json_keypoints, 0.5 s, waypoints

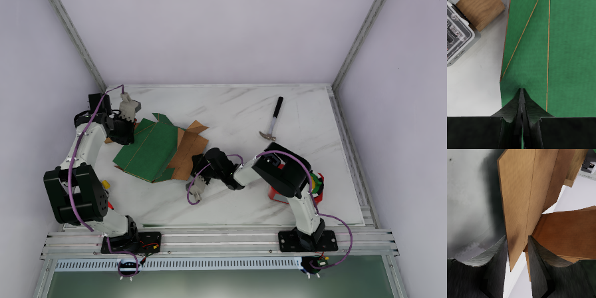R 319 99 29, 37 77 -52, 20 48 85, 26. L 351 329 143, 51 -24 -83, -41 -91 1, 0. Camera -184 -6 960, 51 -1 -86, -1 -100 0
{"right": {"points": [274.0, 6.6, 92.0, 314.2, 87.6, 9.9, 323.2, 109.8, 48.9]}, "left": {"points": [289.5, 357.4, 242.4, 346.5, 319.6, 143.3, 354.8, 337.8, 143.2]}}

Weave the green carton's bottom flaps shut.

{"right": {"points": [270.2, 8.1, 84.0, 307.7, 87.2, -1.3, 317.8, 110.3, 36.9]}}
